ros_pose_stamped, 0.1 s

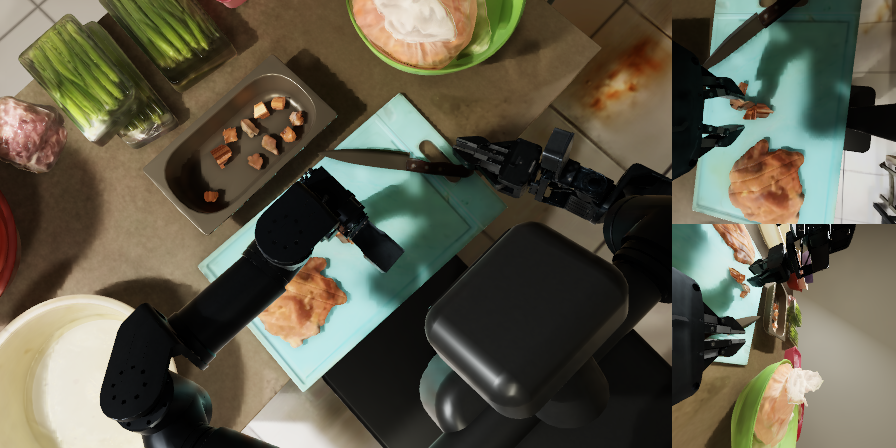R 253 -234 132, 90 32 -28, 32 -95 -6, 8. L 323 8 65, 2 0 -100, -7 100 0, 42. Camera 206 108 1012, 11 -11 -99, -68 -73 0
right_pose: {position: {x: 0.2525, y: -0.2336, z: 0.1319}, orientation: {x: -0.793, y: -0.110, z: -0.586, w: 0.122}}
right_gripper: {position: 0.0084}
left_pose: {position: {x: 0.3227, y: 0.0080, z: 0.0645}, orientation: {x: -0.037, y: 0.999, z: 0.000, w: 0.009}}
left_gripper: {position: 0.0421}

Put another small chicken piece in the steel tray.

right_pose: {position: {x: 0.2525, y: -0.2336, z: 0.1319}, orientation: {x: -0.793, y: -0.111, z: -0.586, w: 0.122}}
right_gripper: {position: 0.0094}
left_pose: {position: {x: 0.3142, y: 0.0060, z: 0.0626}, orientation: {x: -0.038, y: 0.999, z: 0.001, w: 0.006}}
left_gripper: {position: 0.0423}
